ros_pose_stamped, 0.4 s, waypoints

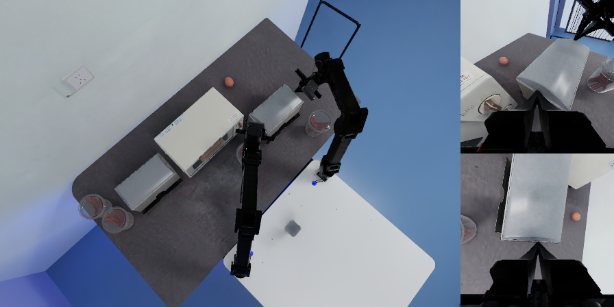R 362 -462 167, 39 34 -85, 89 9 44, 0. L 376 -205 164, 41 -73 -55, -87 -49 0, 0. Camera 154 203 1314, 18 -19 -96, -72 -69 0
right_pose: {position: {x: 0.3616, y: -0.4625, z: 0.1674}, orientation: {x: 0.621, y: 0.736, z: 0.268, w: 0.041}}
right_gripper: {position: 0.0000}
left_pose: {position: {x: 0.3763, y: -0.2052, z: 0.1640}, orientation: {x: 0.761, y: -0.442, z: 0.409, w: 0.239}}
left_gripper: {position: 0.0000}

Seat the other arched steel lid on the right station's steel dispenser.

right_pose: {position: {x: 0.3586, y: -0.4594, z: 0.1602}, orientation: {x: 0.623, y: 0.735, z: 0.268, w: 0.030}}
left_pose: {position: {x: 0.3780, y: -0.2078, z: 0.1670}, orientation: {x: 0.753, y: -0.442, z: 0.420, w: 0.247}}
